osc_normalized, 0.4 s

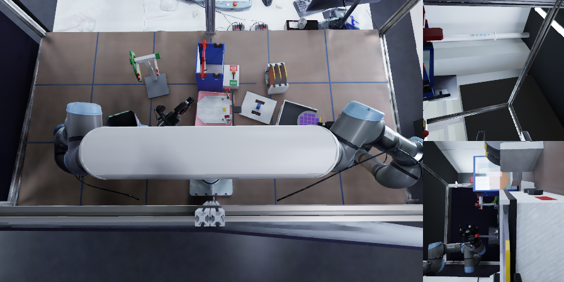R 277 -657 100, 15 99 1, 0 1 -100, 18. L 354 96 345, 62 -72 29, -27 15 95, 42. Camera -141 -15 1607, 21 1 -98, -1 -100 -1

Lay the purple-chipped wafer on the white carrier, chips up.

[-0.001, 0.000, 0.072, 0.000, 0.000, 0.000, 1.00, 0.000, 0.000, 0.000, 0.000, 0.000, 0.000, 0.05]
